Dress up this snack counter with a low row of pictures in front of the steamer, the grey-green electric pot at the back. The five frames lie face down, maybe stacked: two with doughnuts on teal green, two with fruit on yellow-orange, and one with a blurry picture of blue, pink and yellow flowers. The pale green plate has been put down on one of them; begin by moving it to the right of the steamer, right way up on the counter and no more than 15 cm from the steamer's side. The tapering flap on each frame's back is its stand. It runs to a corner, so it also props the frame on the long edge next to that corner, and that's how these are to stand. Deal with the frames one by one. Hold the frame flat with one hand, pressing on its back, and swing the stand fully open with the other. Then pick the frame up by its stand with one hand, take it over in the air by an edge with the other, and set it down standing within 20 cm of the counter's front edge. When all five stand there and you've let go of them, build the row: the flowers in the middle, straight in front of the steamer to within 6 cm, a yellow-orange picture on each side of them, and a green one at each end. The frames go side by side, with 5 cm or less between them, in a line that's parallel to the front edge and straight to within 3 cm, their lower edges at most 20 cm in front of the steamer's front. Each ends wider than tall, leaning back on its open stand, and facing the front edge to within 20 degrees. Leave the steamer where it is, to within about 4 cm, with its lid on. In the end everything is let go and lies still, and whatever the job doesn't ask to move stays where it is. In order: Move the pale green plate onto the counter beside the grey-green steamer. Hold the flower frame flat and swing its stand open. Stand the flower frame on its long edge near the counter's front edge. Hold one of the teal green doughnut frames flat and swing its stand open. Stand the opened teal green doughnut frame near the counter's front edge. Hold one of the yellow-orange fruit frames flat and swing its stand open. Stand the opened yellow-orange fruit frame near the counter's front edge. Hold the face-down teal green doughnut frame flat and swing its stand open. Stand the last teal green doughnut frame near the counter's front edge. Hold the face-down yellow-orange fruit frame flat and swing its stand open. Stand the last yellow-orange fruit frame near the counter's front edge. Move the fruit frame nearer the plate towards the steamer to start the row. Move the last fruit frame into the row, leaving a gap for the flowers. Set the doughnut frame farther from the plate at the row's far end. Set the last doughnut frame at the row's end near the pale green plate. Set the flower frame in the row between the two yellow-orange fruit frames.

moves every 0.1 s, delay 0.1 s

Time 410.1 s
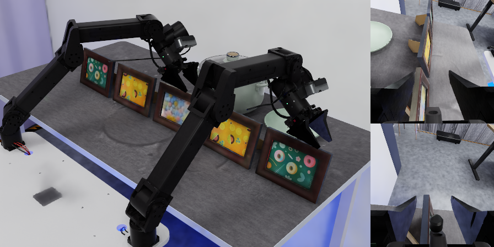C530 R581650485551557435431482430062 L501648561553557437433483428062

R481473482 L489486488
R486479486 L496497496
R493491492
R498497496 L501500502
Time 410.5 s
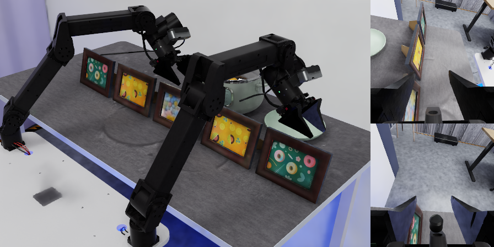C530 R574640480550557435430482431062 L497642555551557436432482429062

L501499502
L501499503
L501500502
hold
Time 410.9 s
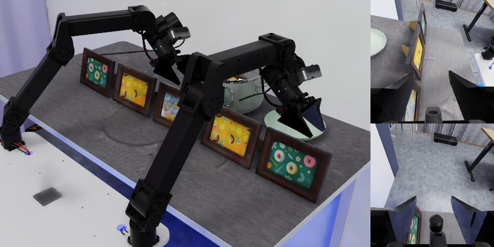C530 R574640479550557434430482431062 L497642555552557436432482429062

hold
hold
hold
hold
